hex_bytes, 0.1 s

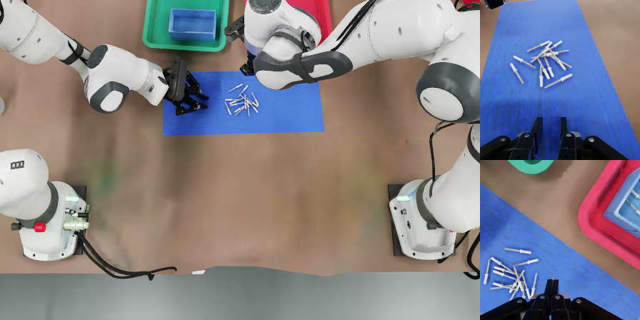R 43 1167 538, 0 100 0, 79 0 61, 2. L -126 1240 471, 69 72 -8, -11 0 -99, 24. Camera 1257, -1 97 23, 100 1 0

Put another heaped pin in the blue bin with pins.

85D89A7E280080177DFFD800800800800800800B8E
